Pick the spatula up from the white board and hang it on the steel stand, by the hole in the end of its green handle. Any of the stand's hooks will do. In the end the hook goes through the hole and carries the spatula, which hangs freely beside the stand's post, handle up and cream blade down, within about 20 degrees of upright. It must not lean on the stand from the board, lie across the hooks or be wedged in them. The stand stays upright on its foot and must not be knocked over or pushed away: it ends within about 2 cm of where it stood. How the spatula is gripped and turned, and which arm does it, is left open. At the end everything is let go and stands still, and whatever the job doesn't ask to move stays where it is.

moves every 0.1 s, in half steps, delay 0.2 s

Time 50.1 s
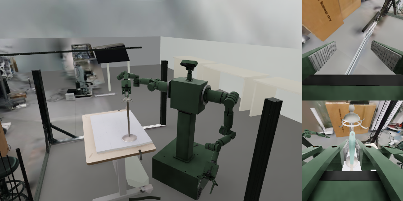C520 R441657689512550414401499486017e454641830 L593784530459567438419503558086e678727641 E500532

R502504489
R502504493
R502504496
R501506494
R501506494
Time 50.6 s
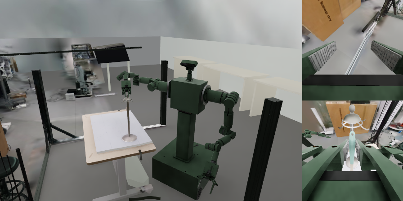C520 R441658687513551415401500485017e453637829 L593784530459567438419503558086e678727641 E500532

R501504494
R502504493
R502506493
R501506494492500499500
R501504494483500497500
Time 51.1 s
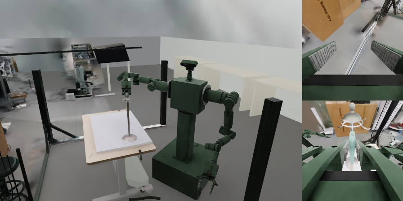C520 R442659685513551415401500485017e453637829 L593784530459567438419503558086e678727641 E500532

R502502496486500498500
R502502496486498498500
R501502494483498497500
R501502494485500496500
R502502496485500496500
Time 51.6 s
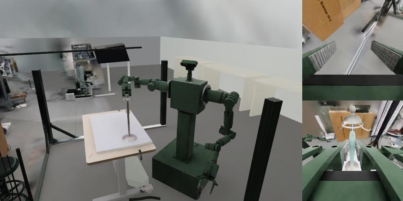C520 R442660684514539409401499484017e454647831 L593784530459567438419503558086e678727641 E500532

R500502497489500498500
R500502497490500497500
R502500496488500497500
R501500494486500498500
R499500496487500500500
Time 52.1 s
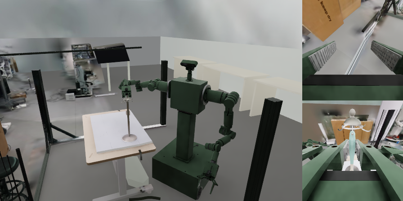C520 R442660683515527405401500484017e457659831 L593784530459567438419503558086e678727641 E500532

R500500497492500499500
R500500497493500498500
R500500497492500499500
R502502496490500500500
R501500494489500498500
